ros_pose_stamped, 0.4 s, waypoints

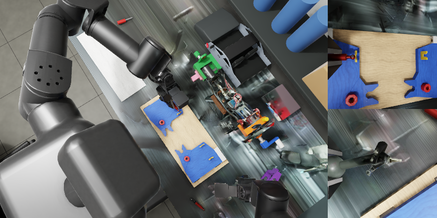R 346 -305 47, 4 -4 -100, 57 82 -1, 34. L 305 121 71, 0 -43 -90, -100 -1 0, 11. Camera 157 -29 1026, 10 16 -98, 84 -55 0
right_pose: {position: {x: 0.3460, y: -0.3052, z: 0.0469}, orientation: {x: 0.297, y: 0.954, z: -0.015, w: 0.026}}
right_gripper: {position: 0.0337}
left_pose: {position: {x: 0.3055, y: 0.1214, z: 0.0715}, orientation: {x: 0.694, y: -0.686, z: 0.156, w: 0.154}}
left_gripper: {position: 0.0110}

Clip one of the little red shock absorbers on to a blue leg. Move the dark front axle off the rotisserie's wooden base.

right_pose: {position: {x: 0.3489, y: -0.3043, z: 0.0217}, orientation: {x: 0.298, y: 0.954, z: -0.013, w: 0.028}}
right_gripper: {position: 0.0558}
left_pose: {position: {x: 0.3086, y: 0.1225, z: 0.0735}, orientation: {x: 0.694, y: -0.686, z: 0.158, w: 0.151}}
left_gripper: {position: 0.0000}
